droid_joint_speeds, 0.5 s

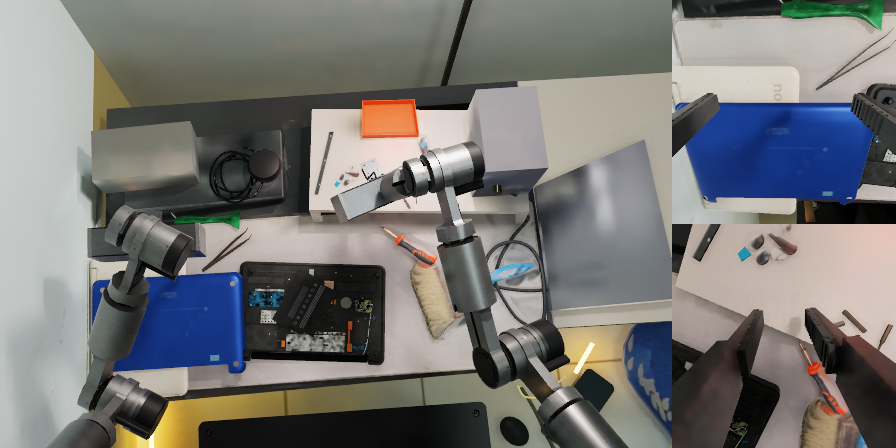R joints 151 -113 -85 -49 -11 96 -6, 523 -69 111, 22 14 -96, 35 -94 -6, 29. L joints -118 -100 119 -102 0 127 -30, 444 280 127, 11 5 -99, 0 -100 -5, 92. Camera 159 8 1310, 26 -1 -97, -7 -100 0

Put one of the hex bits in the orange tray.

[0.07, 0.01, 0.42, 0.11, -0.45, 0.16, -0.50, 0.67, 0.00, 0.00, 0.00, 0.00, 0.00, 0.00, 0.00, 0.00]
